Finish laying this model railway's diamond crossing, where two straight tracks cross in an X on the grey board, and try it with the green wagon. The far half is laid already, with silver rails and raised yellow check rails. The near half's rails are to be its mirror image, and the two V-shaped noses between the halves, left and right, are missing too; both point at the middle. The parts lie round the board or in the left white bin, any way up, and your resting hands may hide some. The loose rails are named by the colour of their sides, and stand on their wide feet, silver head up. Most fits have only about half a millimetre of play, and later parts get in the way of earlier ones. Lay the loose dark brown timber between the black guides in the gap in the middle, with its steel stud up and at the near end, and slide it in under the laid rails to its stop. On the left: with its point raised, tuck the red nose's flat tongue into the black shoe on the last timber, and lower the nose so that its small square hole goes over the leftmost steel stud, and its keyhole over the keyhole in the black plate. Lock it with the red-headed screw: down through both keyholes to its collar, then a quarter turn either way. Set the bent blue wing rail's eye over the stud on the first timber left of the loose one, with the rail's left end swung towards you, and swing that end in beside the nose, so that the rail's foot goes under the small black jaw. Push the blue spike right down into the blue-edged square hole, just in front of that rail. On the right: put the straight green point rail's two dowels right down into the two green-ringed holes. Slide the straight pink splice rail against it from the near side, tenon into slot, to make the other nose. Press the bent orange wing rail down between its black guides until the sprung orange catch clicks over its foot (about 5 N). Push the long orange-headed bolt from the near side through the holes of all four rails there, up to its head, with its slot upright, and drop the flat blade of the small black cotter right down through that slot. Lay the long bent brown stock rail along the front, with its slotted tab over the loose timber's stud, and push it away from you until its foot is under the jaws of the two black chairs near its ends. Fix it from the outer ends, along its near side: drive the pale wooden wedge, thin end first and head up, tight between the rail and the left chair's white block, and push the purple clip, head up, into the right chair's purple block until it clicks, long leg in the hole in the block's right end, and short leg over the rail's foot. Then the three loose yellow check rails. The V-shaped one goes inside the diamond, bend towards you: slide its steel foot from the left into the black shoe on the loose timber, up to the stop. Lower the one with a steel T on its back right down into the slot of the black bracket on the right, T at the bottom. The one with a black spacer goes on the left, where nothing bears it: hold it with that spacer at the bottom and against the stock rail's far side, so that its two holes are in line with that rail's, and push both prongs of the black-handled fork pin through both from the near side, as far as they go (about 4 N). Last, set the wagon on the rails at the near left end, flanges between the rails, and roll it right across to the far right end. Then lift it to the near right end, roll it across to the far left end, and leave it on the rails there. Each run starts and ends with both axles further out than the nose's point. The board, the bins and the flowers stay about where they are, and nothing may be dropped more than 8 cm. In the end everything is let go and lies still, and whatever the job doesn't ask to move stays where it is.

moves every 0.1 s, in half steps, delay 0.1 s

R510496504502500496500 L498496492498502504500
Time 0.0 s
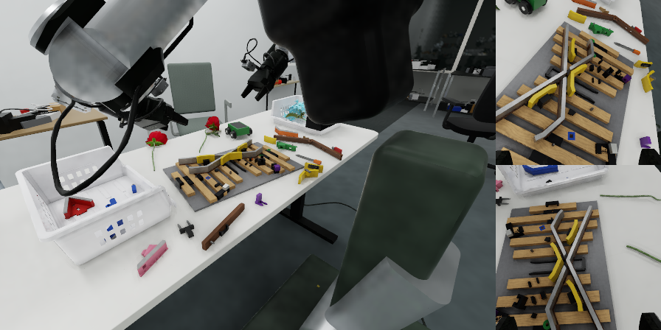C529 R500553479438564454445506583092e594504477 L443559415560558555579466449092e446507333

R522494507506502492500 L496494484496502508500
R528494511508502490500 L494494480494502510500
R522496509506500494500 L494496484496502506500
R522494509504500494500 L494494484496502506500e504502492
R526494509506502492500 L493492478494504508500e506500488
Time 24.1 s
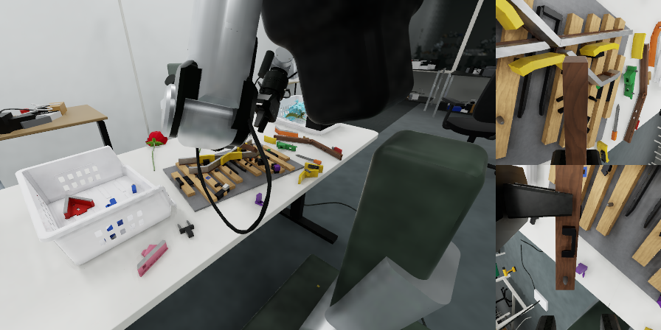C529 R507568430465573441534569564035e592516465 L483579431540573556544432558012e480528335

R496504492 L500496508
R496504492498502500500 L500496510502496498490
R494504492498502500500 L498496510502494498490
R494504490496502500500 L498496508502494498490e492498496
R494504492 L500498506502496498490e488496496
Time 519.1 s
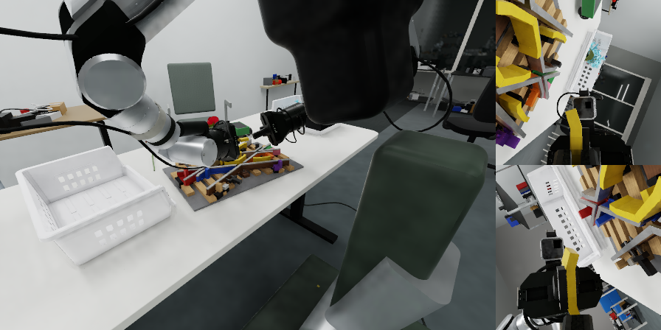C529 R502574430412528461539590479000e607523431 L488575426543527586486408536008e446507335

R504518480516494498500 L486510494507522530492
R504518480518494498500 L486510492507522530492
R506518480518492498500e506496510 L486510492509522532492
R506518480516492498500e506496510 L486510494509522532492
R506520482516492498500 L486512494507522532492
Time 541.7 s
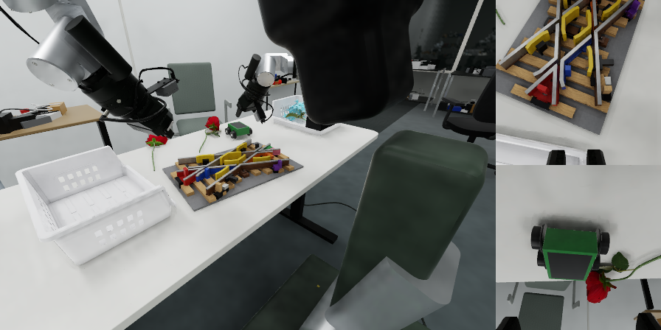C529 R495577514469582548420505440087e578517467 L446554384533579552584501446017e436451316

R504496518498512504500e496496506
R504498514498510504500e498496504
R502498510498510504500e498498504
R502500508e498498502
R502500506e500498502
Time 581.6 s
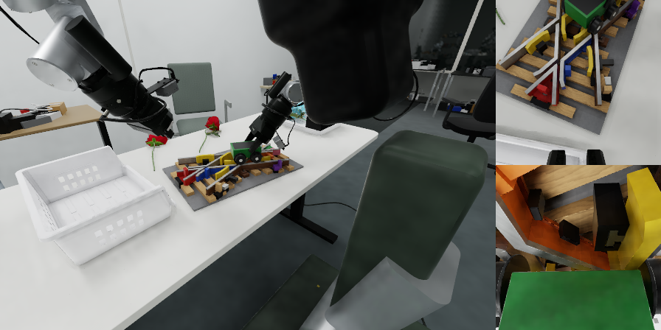C529 R496591445440579488522501402073e598521453 L446554384533579552584501446017e436451316

R476502495
R478502495
R478502495
R474502495
R478502495
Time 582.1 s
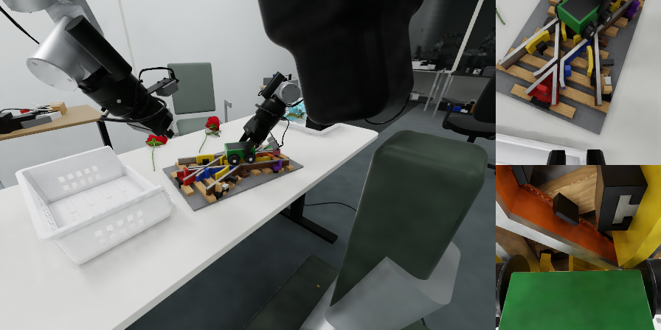C529 R490591444440579488522502402073e593523452 L446554384533579552584501446017e436451316

R478502495
R476502495
R480502494
R478502495
R474504495
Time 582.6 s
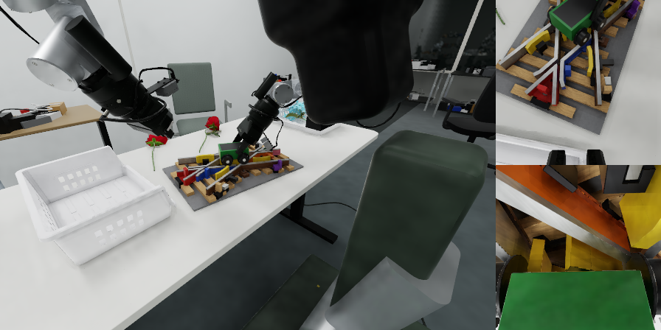C529 R485591443440579488522502402073e587525451 L446554384533579552584501446017e436451316

R478504495
R480504494
R476504495
R480504494
R480504494
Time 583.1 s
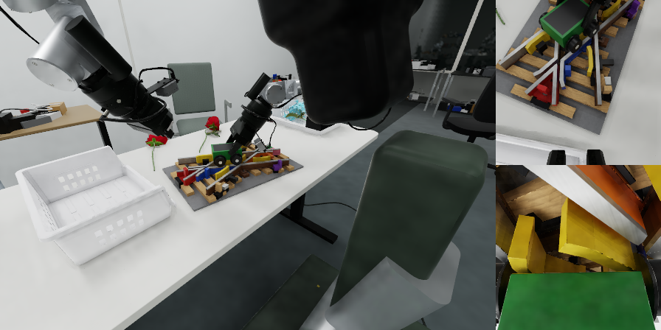C529 R478591441439579488521501402073e581526450 L446554384533579552584501446017e436451316

R476504495
R482502494
R482502494
R476502493
R478502495
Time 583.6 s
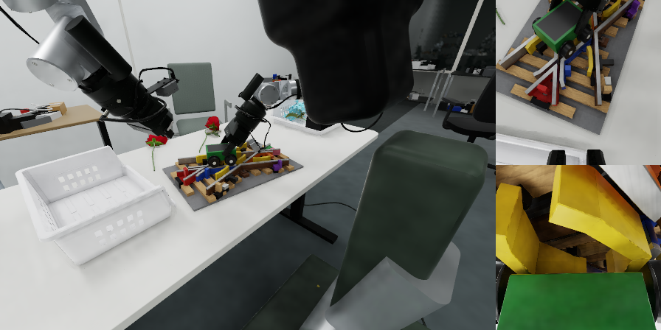C529 R473591440440579488521501402073e576527449 L446554384533579552584501446017e436451316

R478502495
R474502493
R478502495e474494511
R478502495e472492513
R476502495
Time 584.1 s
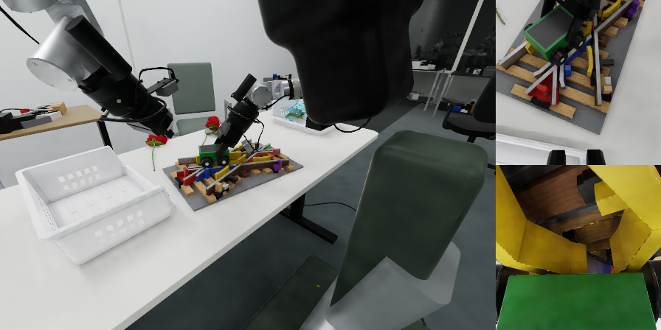C529 R466592439440579488521501402073e569527449 L446554384533579552584501446017e436451316

R480502494
R480500494
R476502495
R478502495
R478502495e470490513
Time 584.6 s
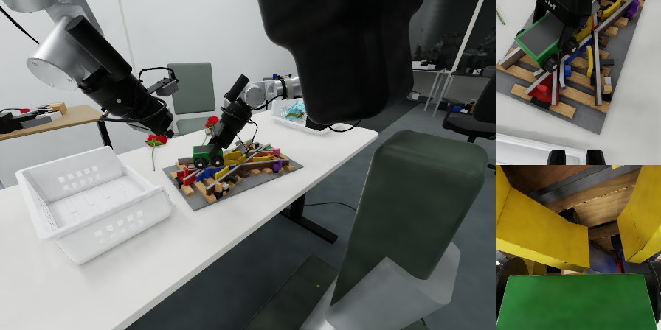C529 R461592437440579488521501402073e563526449 L446554384533579552584501446017e436451316

R476502495e468488515
R480502496
R480500496
R480502496
R482502496
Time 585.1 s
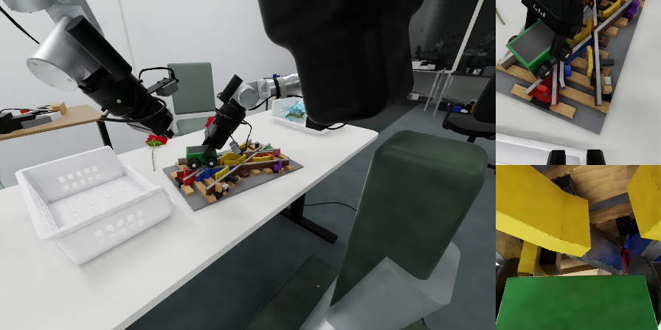C529 R455592436440579488521501402073e557524450 L446554384533579552584501446017e436451316

R486500496e478488511
R486502496e478486515
R488502498
R488502498
R490502498
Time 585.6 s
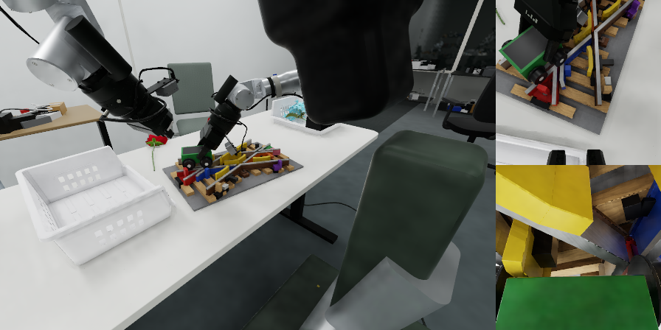C529 R451592435440579488521501402072e552522451 L446554384533579552584501446017e436451316

R490502498
R492502498e484488510
R494502498e486488512
R496502500
R494502500
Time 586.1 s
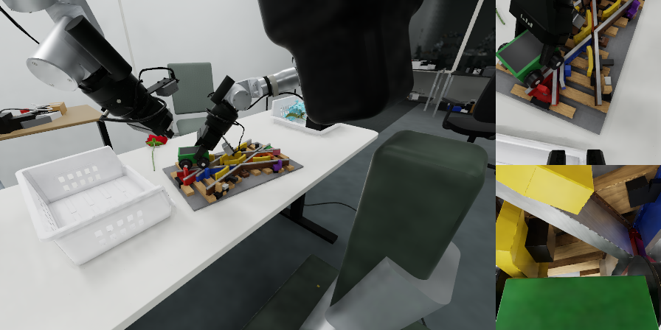C529 R449592435440579488521501402072e549520452 L446554384533579552584501446017e436451316

R492502498
R492502498
R494502498e484488508
R494502498e484488510
R494502500
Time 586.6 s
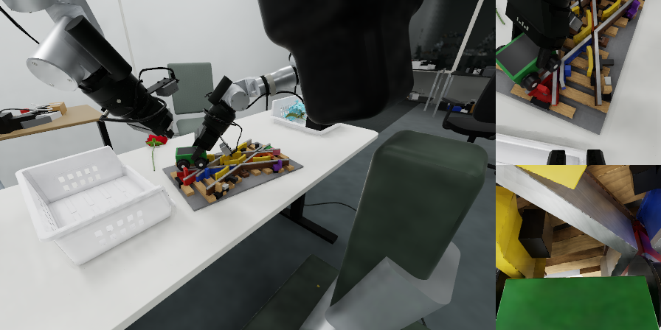C529 R446592434440579488521501402072e546519452 L446554384533579552584501446017e436451316

R494502500
R494502500
hold
hold
hold
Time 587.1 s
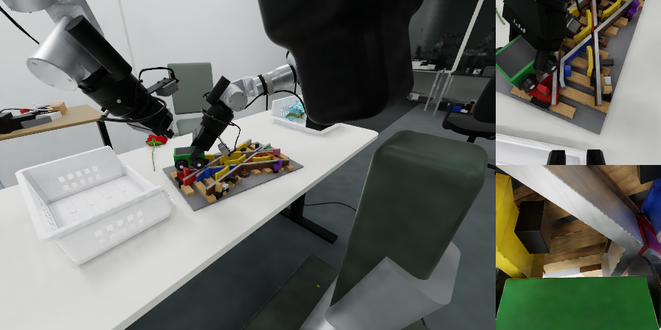C529 R445592434440579488521501402073e544518452 L446554384533579552584501446017e436451316

hold
R500500500
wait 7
R496500500
R494500498
R492500498
R492500498
R494500498
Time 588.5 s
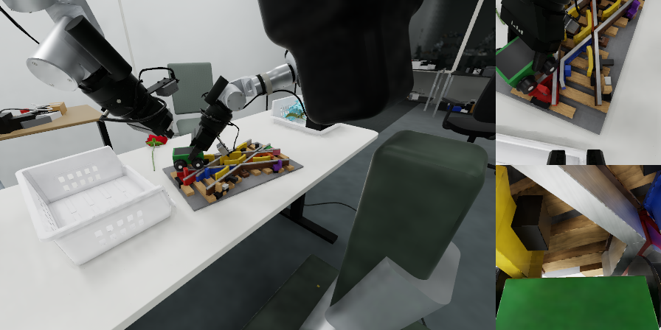C529 R444592434440579488521501402073e543517452 L446554384533579552584501446017e436451316

hold
Re498494508
Re498494508
hold
hold
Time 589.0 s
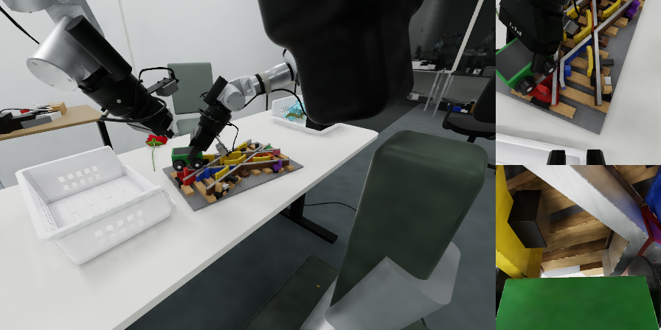C529 R443592433440579488521501402073e541516452 L446554384533579552584501446017e436451316

hold
R502500500500500500516
R502500500500500500516
R500500500500500502509
R496496498
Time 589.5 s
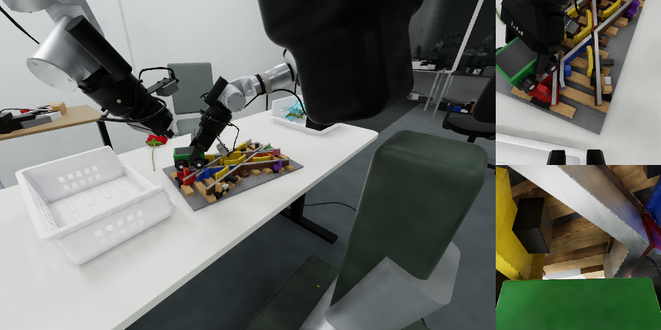C529 R444593434440579488521502402087e542516452 L446554384533579552584501446016e436451316

R498498498
hold
hold
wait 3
R500494500
R500490500
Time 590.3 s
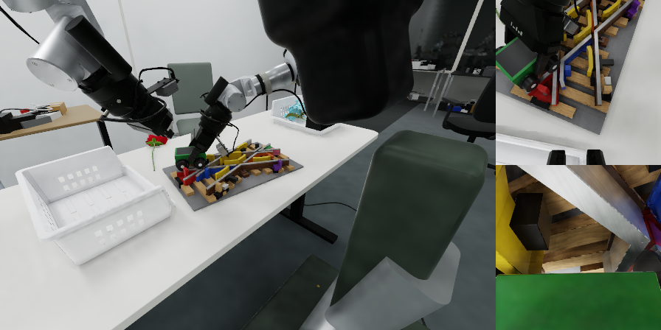C529 R444592433440579488521502402087e542516452 L446554384533579552584501446016e436451316

R504488502500498494500
R508488502500496488500
R502490502502496494500
R498494502
R500500502500500500472e496492508
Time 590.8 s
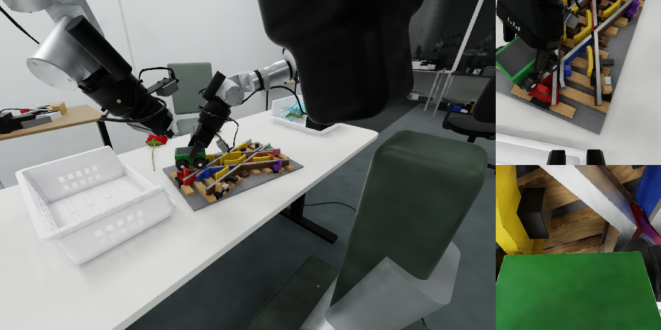C529 R444590433444582487523500403087e541515454 L446554384533579552584501446016e436451316

R500500502500500500472e496492508
R500498504502500500485
R500500500500500500489
R500500500500500500489
R500500500500500500489
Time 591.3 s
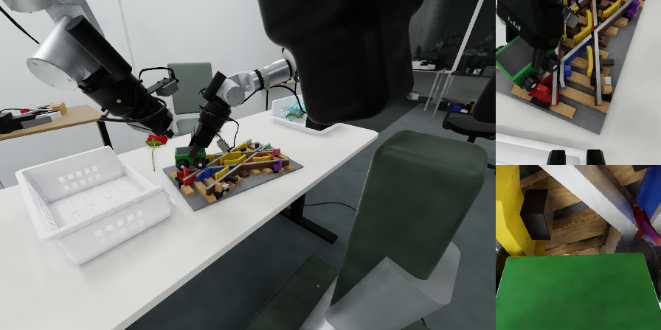C529 R445590434444582487523500403072e541514455 L446554384533579552584501446016e436451316

hold
hold
hold
hold
R500478500
R500456500
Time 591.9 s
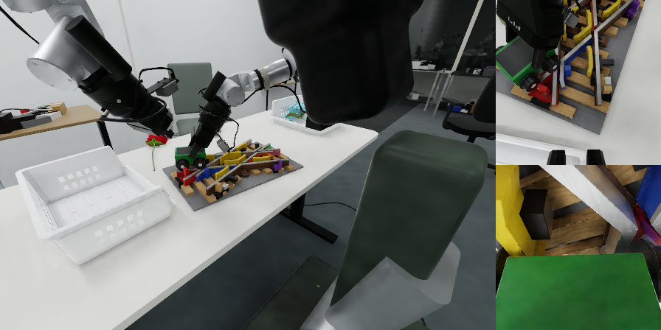C529 R445590434444582487523500403072e541514456 L446554384533579552584501446016e436451316

R500440490500488502490
R504436480500474502490
R508454482500476502490
R508472486500482502490
R510484482500482502490
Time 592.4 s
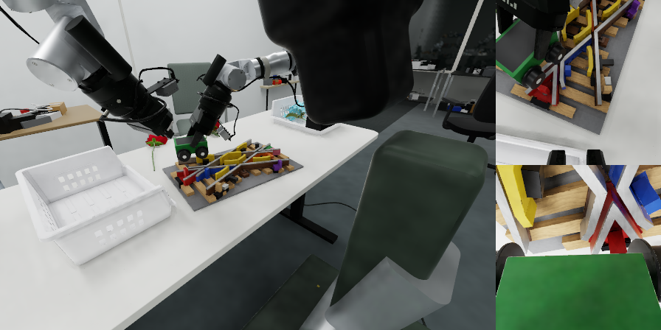C529 R447578429447582479537500407072e542510463 L446554384533579552584501446016e436451316

R508482480500482502490
R509484478500482502490
R509488476500484502490
R511492476500484502490
R511490476500482502490e494486510
